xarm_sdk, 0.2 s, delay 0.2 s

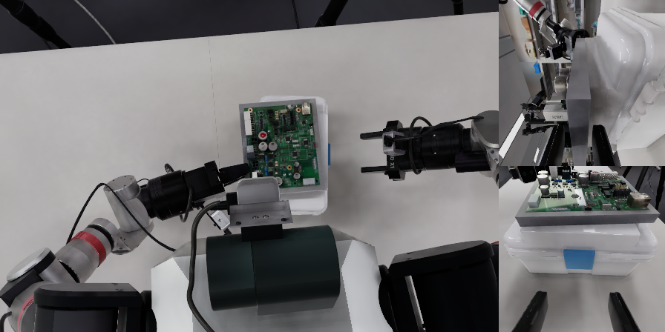R 255 -253 116, 10 87 -48, 99 -11 1, 59. L 240 11 148, 23 -97 -1, -1 1 -100, 25. Camera 85 14 1212, 15 -1 -99, -10 -100 0
right.set_servo_cartesian([254.7, -253.1, 115.6, 179.4, -61.6, 84.5])
right.set_gripper_position(577)
left.set_servo_cartesian([240.1, 11.0, 148.1, -90.5, -0.2, -166.9])
left.set_gripper_position(244)

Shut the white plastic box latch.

right.set_servo_cartesian([254.9, -253.2, 115.6, 179.3, -61.5, 84.6])
right.set_gripper_position(585)
left.set_servo_cartesian([229.0, 59.7, 148.3, -90.6, -0.2, -166.9])
left.set_gripper_position(248)
